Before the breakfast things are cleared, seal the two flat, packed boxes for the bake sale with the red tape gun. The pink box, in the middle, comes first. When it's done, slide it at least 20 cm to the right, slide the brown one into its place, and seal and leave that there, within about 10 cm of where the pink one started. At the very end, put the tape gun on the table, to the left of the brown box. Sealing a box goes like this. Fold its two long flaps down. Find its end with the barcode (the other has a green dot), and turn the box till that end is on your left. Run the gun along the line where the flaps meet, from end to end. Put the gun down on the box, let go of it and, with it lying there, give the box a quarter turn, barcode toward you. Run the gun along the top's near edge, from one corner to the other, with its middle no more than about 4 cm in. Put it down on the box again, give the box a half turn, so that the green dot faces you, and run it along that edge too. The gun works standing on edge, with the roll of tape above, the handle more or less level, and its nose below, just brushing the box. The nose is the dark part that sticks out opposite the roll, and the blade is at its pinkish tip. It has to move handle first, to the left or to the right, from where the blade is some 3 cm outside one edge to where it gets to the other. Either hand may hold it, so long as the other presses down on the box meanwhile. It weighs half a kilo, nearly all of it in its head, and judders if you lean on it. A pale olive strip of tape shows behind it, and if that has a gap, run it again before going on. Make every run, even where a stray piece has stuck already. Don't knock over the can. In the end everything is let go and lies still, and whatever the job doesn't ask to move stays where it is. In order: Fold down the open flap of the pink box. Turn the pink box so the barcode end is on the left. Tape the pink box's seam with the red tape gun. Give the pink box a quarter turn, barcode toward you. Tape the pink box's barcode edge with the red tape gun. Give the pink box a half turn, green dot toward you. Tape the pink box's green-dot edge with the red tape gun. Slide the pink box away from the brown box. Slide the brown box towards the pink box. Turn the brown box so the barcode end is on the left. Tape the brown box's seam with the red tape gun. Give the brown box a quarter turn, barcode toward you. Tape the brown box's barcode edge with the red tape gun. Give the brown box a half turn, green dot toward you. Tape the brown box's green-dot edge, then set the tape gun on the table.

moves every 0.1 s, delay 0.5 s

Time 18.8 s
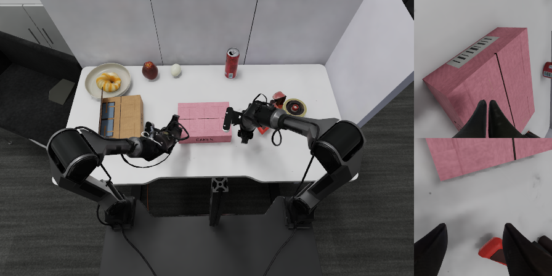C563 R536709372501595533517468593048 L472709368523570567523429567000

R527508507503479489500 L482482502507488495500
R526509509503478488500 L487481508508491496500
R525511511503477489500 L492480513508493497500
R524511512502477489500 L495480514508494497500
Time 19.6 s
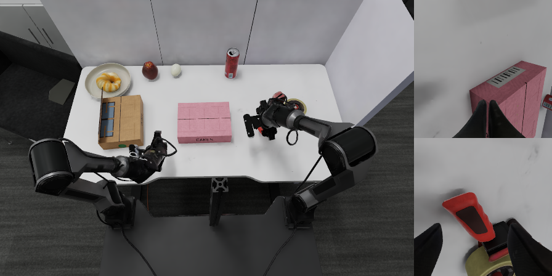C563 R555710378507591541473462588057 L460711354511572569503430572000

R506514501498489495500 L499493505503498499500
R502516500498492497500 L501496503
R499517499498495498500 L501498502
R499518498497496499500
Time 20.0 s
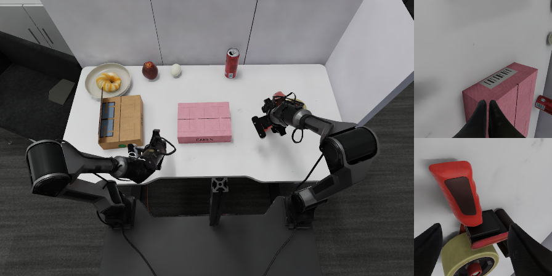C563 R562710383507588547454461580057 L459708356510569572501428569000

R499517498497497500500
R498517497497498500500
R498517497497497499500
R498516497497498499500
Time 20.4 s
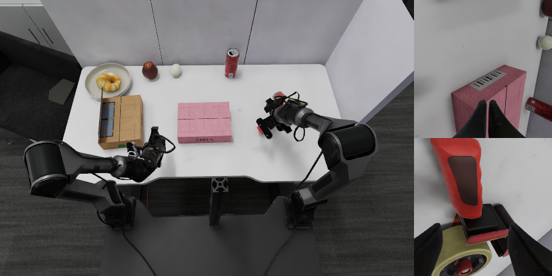C563 R566712386507587548443464574057 L458706358509566574499425567000

R497514495497499500500
R495511494497500501500
R495510494497500502500
R495510493497500502500
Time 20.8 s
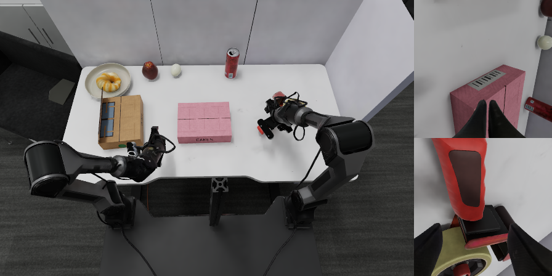C563 R567715388507587549440465572057 L458706358509566575498425566000

R494510493497500502500
R495508494
R496505496
R497503498
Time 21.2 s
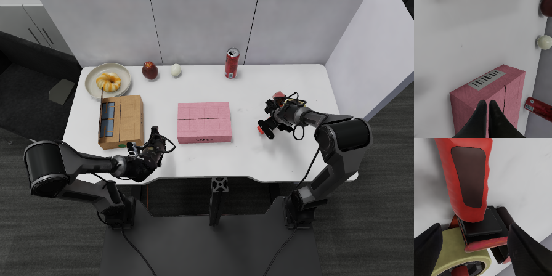C563 R568716389508587549438465571057 L459706358509566575498425566000

R498501499
hold
hold
hold
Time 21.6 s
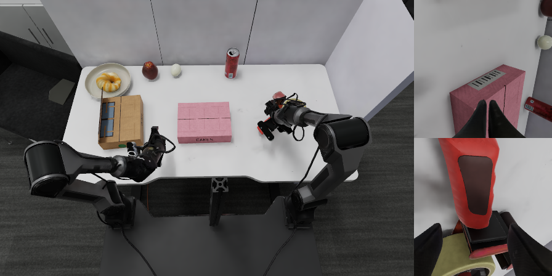C563 R568718387507588547439466572057 L459706358509566575498425566000

hold
R501509505500500499500
R503517510501501498500
R503523514
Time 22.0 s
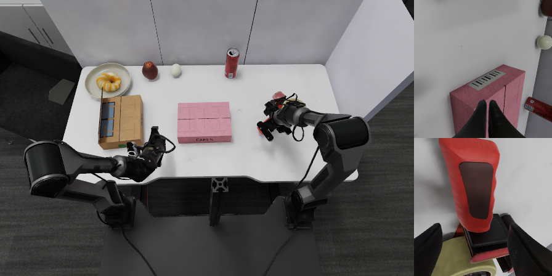C563 R567719387506588547439466572057 L459706358509566575498425566000

R502524516
R500519515502499501494
R499515513501499502494
R501509511501499501493
R502508509
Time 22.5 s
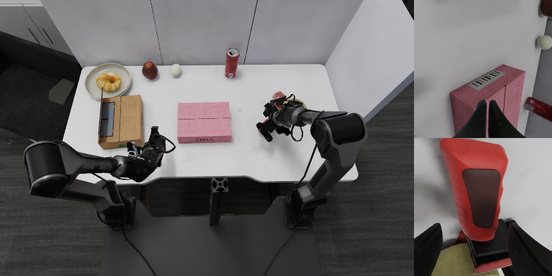C563 R568723388508589546439468573057 L459706358509566575498425566000

R502505504500501500493
R501502500500501500495
R502502498499501500460
R502502498499501500460
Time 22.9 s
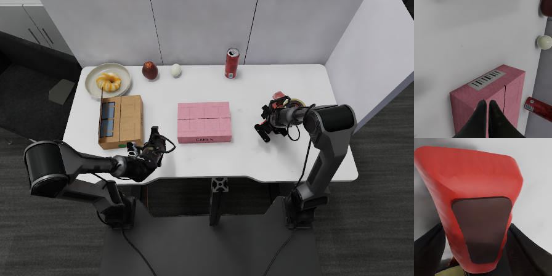C563 R567729391507588547438467571050 L459706358509566575498425566000

R501501499499500500469
R501501499500501501469
R501501499500501500469
R503494501
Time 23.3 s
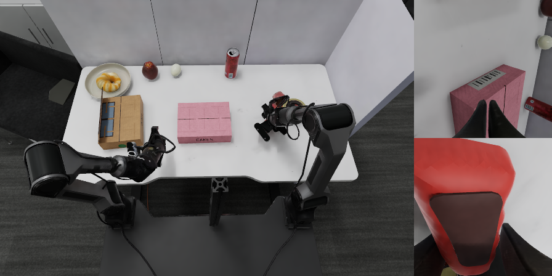C563 R567730393507588548438466571037 L459706358510566574498425566000

R505486504501501499490
R505477504502501498490
R505470505503501498490
R503464505503500498490
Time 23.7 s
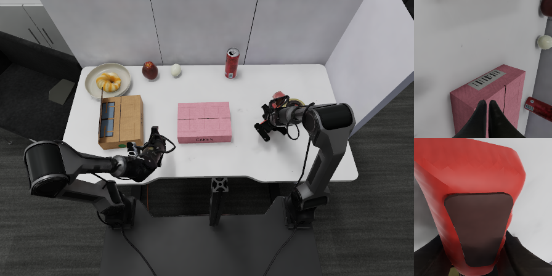C563 R567730393507588548438466571032 L459706358510566574498425566000

R500459505503498499490
R499465508503497499490
R498472511504497499490
R498478512505497499490
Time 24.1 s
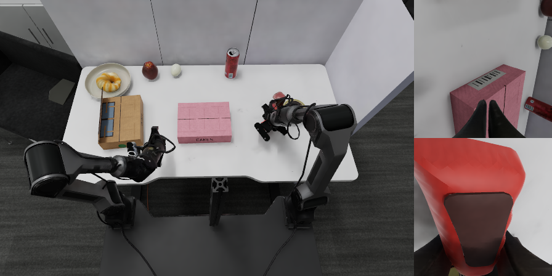C563 R567729392506589545440467573032 L459706358510566574498425566000

R499479513506497499490
R499479514507497499490
R499479514507497499490
R499483513506498499490
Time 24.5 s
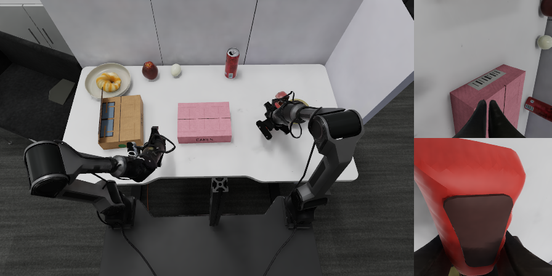C563 R568724389507591542441470575032 L459706358510566574498425566000

R499489508504498499490
R500495504
hold
hold
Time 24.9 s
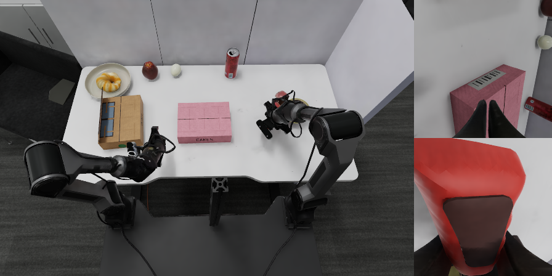C563 R568722390507590543441469574032 L459706358510566574498425566000

hold
R493494500500506505490
R486488500500513510490
R482483499500519514490
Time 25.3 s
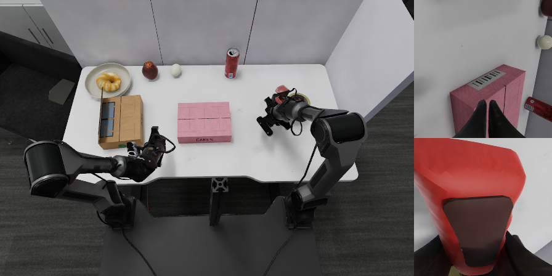C563 R567719392506588547439466572032 L459706358510566574498425566000

R479482498500521516490
R479482498500521517490
R479483498499521517490
R479483498498520518490
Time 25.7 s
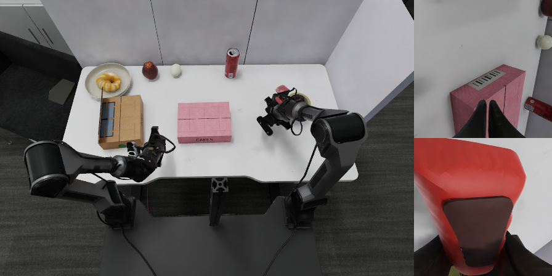C563 R567718392506588546441466573032 L459706358510566574498425566000

R479482498498520518490
R478482498498519518490
R478482498498519518490
R478481498497519519490
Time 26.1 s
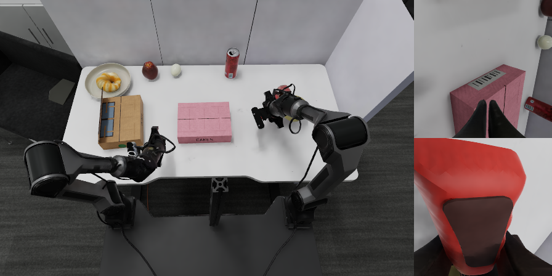C563 R561712392503589546465458584032 L459706358510566574498425566000

R479481499497519519490
R479481499496519519490
R479481499496519519490
R479481499496518520490
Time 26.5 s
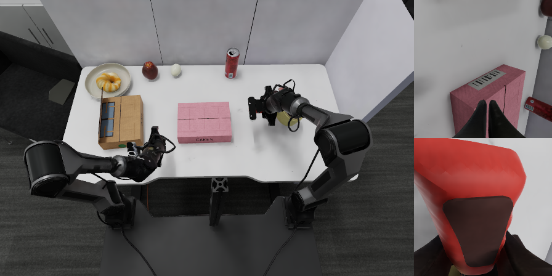C563 R554706392497589545492455589032 L459706358510566574498425566000

R479481499496518520490
R479480500496518520490
R478480500495518521490
R478480500495518521490
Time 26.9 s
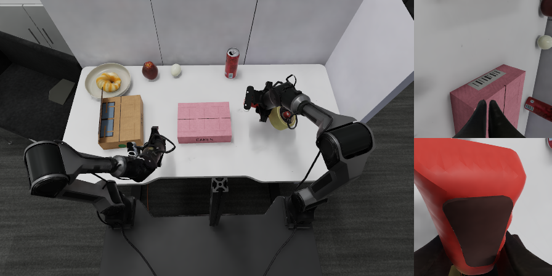C563 R548699391490590543519459589032 L459706358510566574498425566000

R477480500495518522490
R477480500495518522490
R477480500495518522490
R476480500495518522490
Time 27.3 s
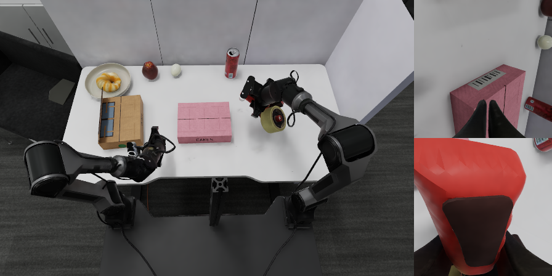C563 R543693391481589542543469585032 L459706358510566574498425566000

R475481501495518523490
R475482501496518524490
R474481502497518524490
R474482504498518525490
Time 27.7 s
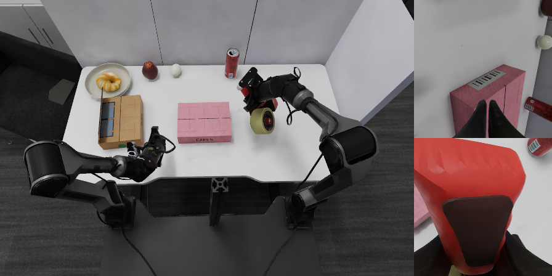C563 R537687391472586543563483576032 L459706358510566574498425566000

R475484504497519525490
R476487504497519525490
R476488504496519526490
R476489505497519526490
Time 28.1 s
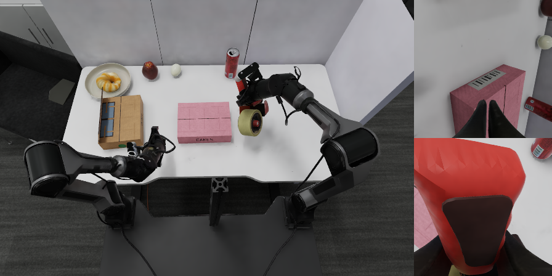C563 R530682390463582544577500564032 L459706358510566574498425566000

R477489506497520526490
R477490507496520526490
R479491508496520526490
R479493509495520526490
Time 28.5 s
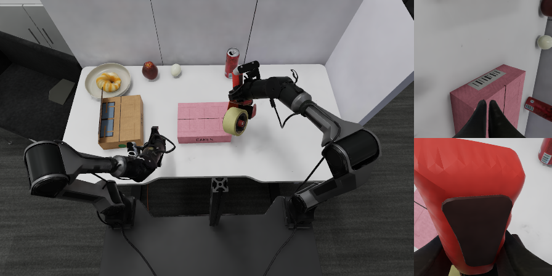C563 R523679390455575549585519550032 L459706358510566574498425566000

R480496509495521526490
R480499510494521526490
R481500510493521527490
R482501511493521527490
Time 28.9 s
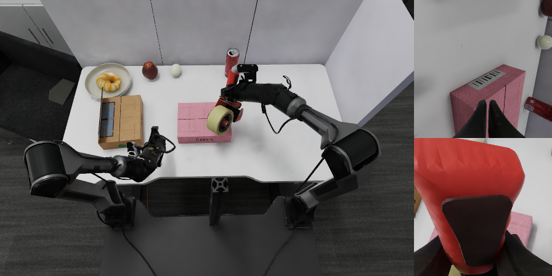C563 R515677390448566555586539534032 L459706358510566574498425566000

R483501511493521527490
R483502511493521527490
R483503511493521527490
R484504510493521526490
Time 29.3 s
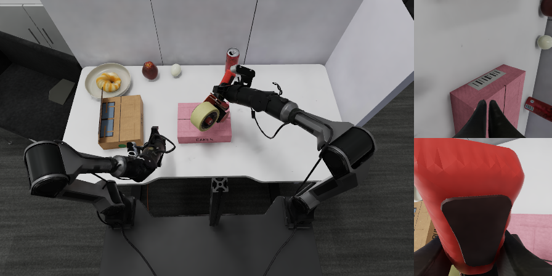C563 R508677391445557561580558518032 L459706358510566574498425566000

R485505510493522526490
R487505509493522526490
R488506509493522527490
R488506508494522527490
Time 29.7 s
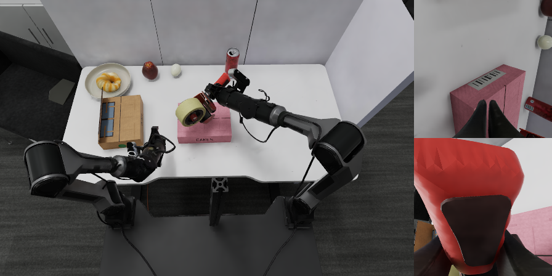C563 R501679392444549567567574501032 L459706358510566574498425566000

R488505507495522527490
R489506505496522527490 L510503507498500501500
R490507503496522527490 L521507514497500502500
R495509504498519522490 L531508521496500503500
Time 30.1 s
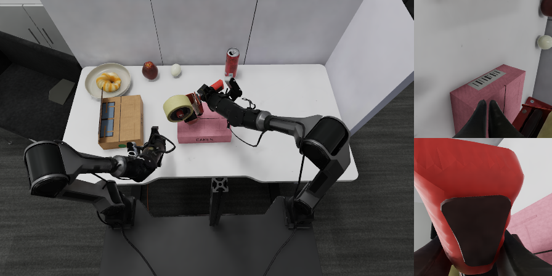C563 R494684392447544572549586483032 L459706358510566574498425566000

R500510505500515517490 L535509524497501503500
R503508506501511513490 L533508523497501502500
R505502507502509510490 L521506515
R506495507503507508490 L515509511
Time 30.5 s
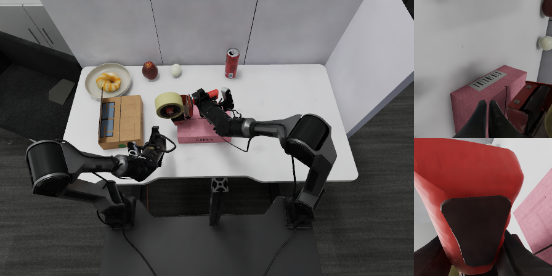C563 R488690391452539578526592470032 L460707359508567574499426568000

R505492506503506507490 L511513508
R505491505503505506490 L511514508499500500500
R504491505503505506490 L511511508
R505491505503505505490 L509507507
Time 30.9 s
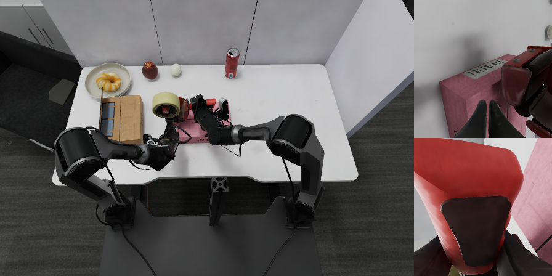C563 R486696391457537582512593464032 L470710366507570571502429570000

R504492504503504504490 L506506504
R503495503502503503490 L505506503
R502497502 L504506502
L502508501
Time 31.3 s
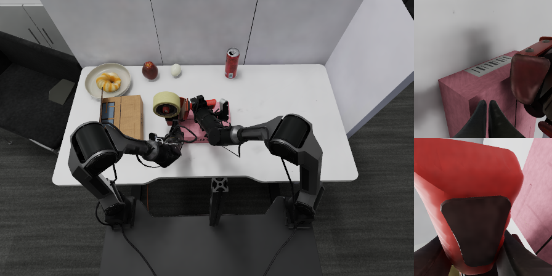C563 R486697391457537583509593464032 L473715368505572569503430572000

L502511500
L501512499
L500511497
L499511496497500501500
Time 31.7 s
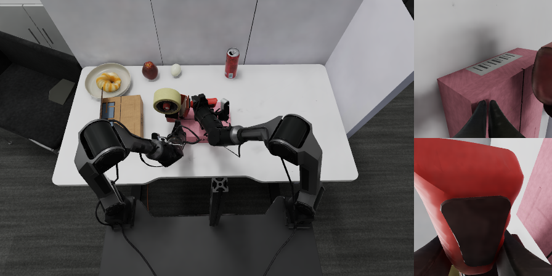C563 R487695392459533585504594466032 L474717369506571570503430571000

L499511495496500501500
L499511495496500501500
L499511495496500501500
L499511495496500501500
